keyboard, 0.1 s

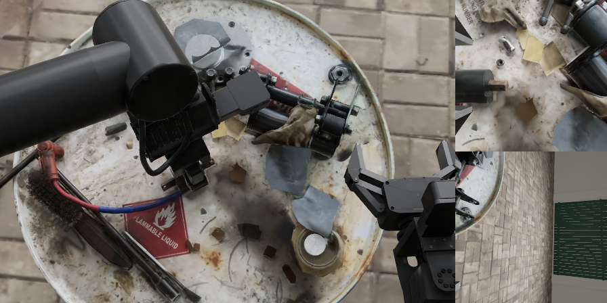R 225 774 233, -5 27 96, 100 2 5, 107. L -65 879 231, -1 100 0, 47 0 -88, 66. Camera 933, 0 96 27, 100 0 0

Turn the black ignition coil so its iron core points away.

L> a1 r1 s2 z2
